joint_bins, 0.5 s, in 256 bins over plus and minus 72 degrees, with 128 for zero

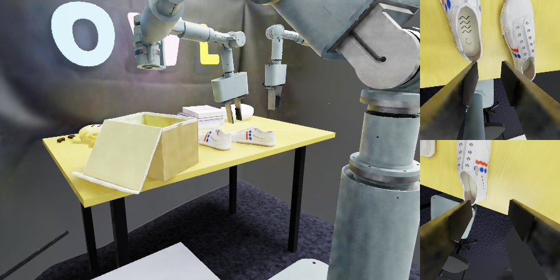R joints 15 47 25 -111 71 101 40, 389 -308 171, -1 0 -100, 37 -93 0, 59. L joints -32 104 5 -71 -79 74 -85, 421 -108 132, 0 -18 -98, -2 -98 18, 36. Camera -455 654 364, 78 -57 -27, -59 -81 -1

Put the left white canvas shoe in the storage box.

128 128 128 128 128 128 128 169 126 127 126 141 123 128 143 162
